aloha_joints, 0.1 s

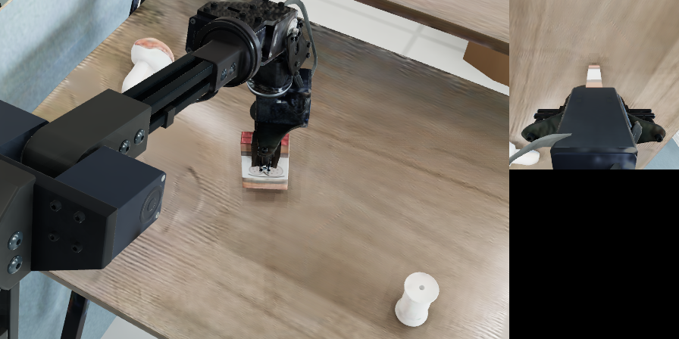R joints 5 25 -2 -1 67 67, 383 31 73, 1 0 -100, -89 -46 -1, 15. Camera 26 -177 595, 51 31 -80, 53 -85 0
[0.084, 0.435, -0.028, -0.014, 1.162, 1.172, 0.31]

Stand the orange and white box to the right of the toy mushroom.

[0.077, 0.466, -0.024, -0.015, 1.153, 1.159, 0.00]
